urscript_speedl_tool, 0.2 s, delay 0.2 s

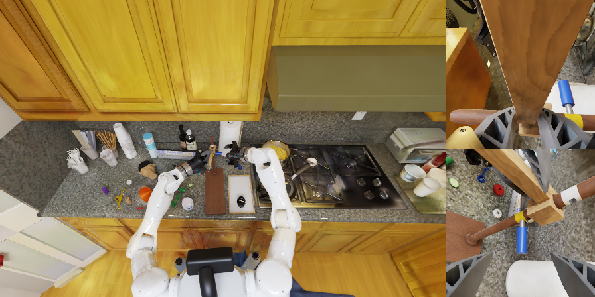R 1 863 746, -63 57 53, -4 -71 71, 60. L -80 843 743, 74 -1 67, 0 100 2, 17. Camera 1111, -1 74 68, 100 1 0

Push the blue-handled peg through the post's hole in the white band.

speedl(in_tool([0.000, 0.000, 0.000, 0.00, 0.00, 0.00]), a=5) # right
rq_move(60) # right
speedl(in_tool([0.000, -0.028, 0.001, 0.02, -0.07, 0.00]), a=5) # left
rq_move(255) # left
